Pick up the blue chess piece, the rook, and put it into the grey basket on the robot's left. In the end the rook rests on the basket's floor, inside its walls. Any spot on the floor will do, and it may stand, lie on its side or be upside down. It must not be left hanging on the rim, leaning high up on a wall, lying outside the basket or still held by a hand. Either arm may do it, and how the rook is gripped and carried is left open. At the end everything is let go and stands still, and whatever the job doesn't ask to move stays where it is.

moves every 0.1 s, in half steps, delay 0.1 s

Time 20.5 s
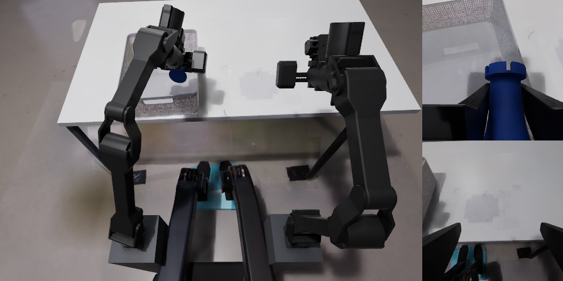C560 R560621374498562578600501503087 L470650410513582556598497483026

L431586572496500501490
L437598567496502501490
L454600556
L465596544498504501490
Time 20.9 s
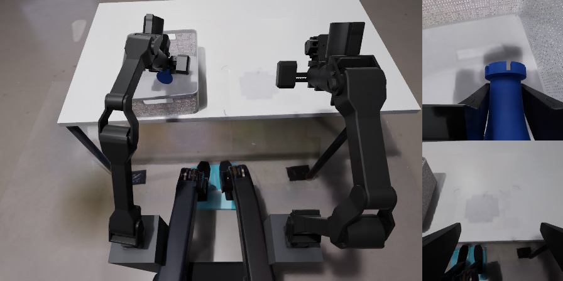C560 R560621374498562578600501503087 L457668423513583554598496482026

L480578528
L486562519
L495544511
L497536507
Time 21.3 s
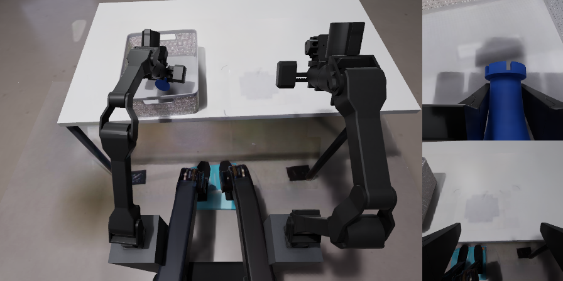C560 R560621374498562578600501503087 L454682428513583554598497481026

L499528503
L498520501
L500508500
L500506500
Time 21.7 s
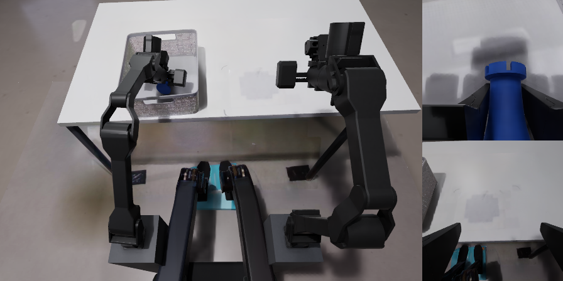C560 R560621374498562578600501503087 L454685428513583554598497481026

L500506500
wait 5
L500502500500500500540
L499502498498498501540
L500500500500500500537
